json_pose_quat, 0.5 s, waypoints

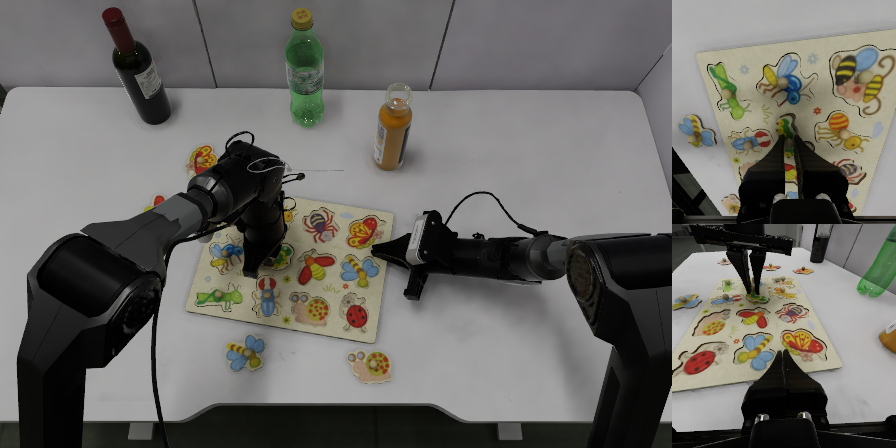R 361 -78 17, 24 85 -46, 96 -27 0, 0. L 348 101 29, -11 0 -99, 97 -22 -10, 11. Camera 9 -3 847, 44 0 -90, 1 -100 1
{"right": {"position": [0.361, -0.078, 0.017], "rotation": [0.314, -0.681, -0.518, -0.412], "gripper": 0.000}, "left": {"position": [0.348, 0.101, 0.029], "rotation": [0.032, -0.781, -0.623, 0.042], "gripper": 0.011}}

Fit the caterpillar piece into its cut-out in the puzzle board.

{"right": {"position": [0.359, -0.081, 0.010], "rotation": [0.308, -0.689, -0.518, -0.402]}, "left": {"position": [0.349, 0.101, 0.022], "rotation": [0.038, -0.785, -0.617, 0.043], "gripper": 0.000}}
